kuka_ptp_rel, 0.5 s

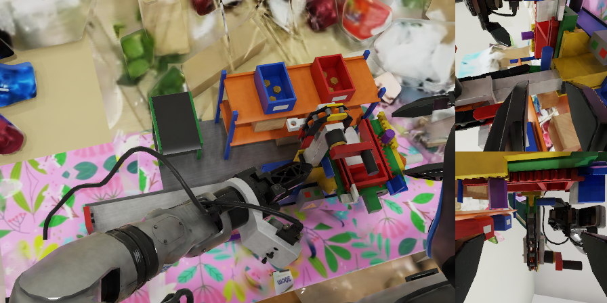R joints -57 -68 114 33 -84 59 -65, 241 -173 138, 24 90 -36, -97 26 0, 80. L joints -58 56 -91 -4 42 -7 26, 238 -27 118, 27 -93 -25, 1 26 -97, 30. Camera 20 194 715, 40 -21 -89, -28 -95 10

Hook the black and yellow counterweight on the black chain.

R: GRIP(80.6)
L: PTP_REL {A1 6.35, A2 11.22, A3 3.90, A4 -6.22, A5 -3.35, A6 -3.64, A7 19.96}
L: GRIP(31.5)
